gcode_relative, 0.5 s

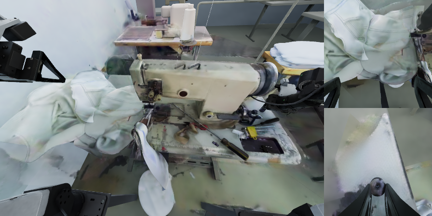R 445 -481 46, 53 -13 -84, -25 -97 -1, 21. L 271 354 322, 49 -1 -87, 0 -100 1, 98. Camera 61 5 476, 62 9 -78, 9 -100 -5

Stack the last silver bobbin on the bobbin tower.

T1 G91 G1 X0.0 Y0.0 Z0.0 A0.0 B0.0 C0.0 S18.6
